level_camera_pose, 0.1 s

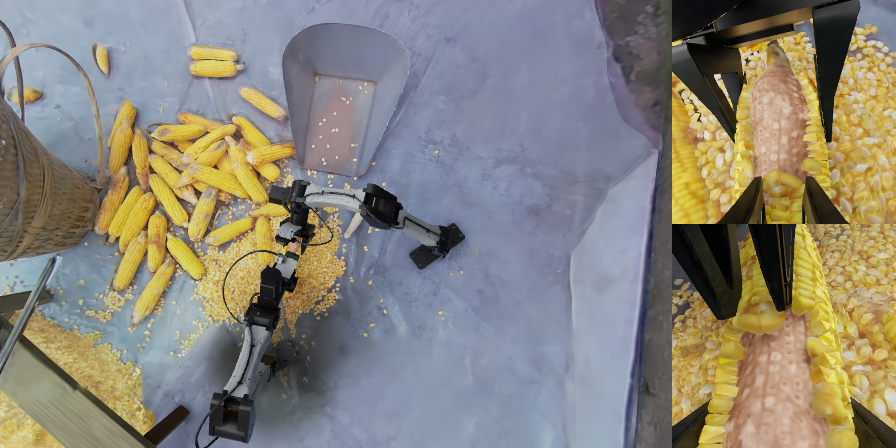R -142 1244 197, -19 58 -79, -93 16 34, 61. L -156 1206 147, 19 66 72, 93 11 -35, 21. Camera 1320, 0 98 22, 100 0 0
R465811299481558421407516534061 L461801287519566572593511465021

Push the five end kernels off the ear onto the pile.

R465811299482559421408517534020 L459799283520564574593511465020
